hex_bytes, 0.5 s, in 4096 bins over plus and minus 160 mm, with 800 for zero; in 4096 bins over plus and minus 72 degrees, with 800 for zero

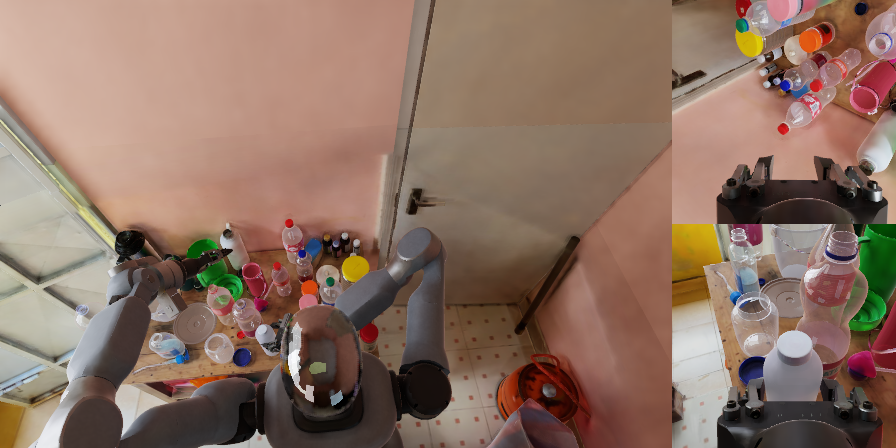R -258 1264 412, -68 70 20, 28 0 96, 57. L -335 952 544, 40 64 66, -78 61 -12, 44. Camera 1407, -2 83 56, 100 2 0

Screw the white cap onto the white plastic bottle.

7A2800855800801801A217E98437C77FC8037B0904
